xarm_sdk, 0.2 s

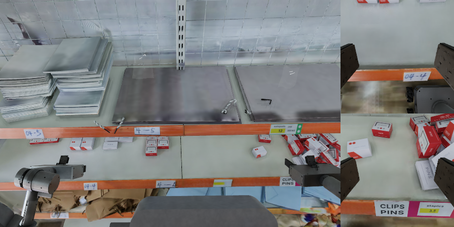R 388 -461 110, 78 1 -62, 3 -100 2, 78. L 366 442 113, 55 -1 -83, -1 -100 0, 78. Camera -87 27 918, 68 2 -73, 0 -100 -3
right.set_servo_cartesian([387.9, -461.4, 110.4, 178.1, -51.7, 3.3])
right.set_gripper_position(850)
left.set_servo_cartesian([365.8, 442.4, 112.8, 179.8, -33.6, -0.2])
left.set_gripper_position(850)

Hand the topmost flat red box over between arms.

right.set_servo_cartesian([421.9, -528.0, 100.7, 176.5, -51.1, 5.0])
left.set_servo_cartesian([365.8, 440.3, 113.7, 179.6, -33.7, -0.1])
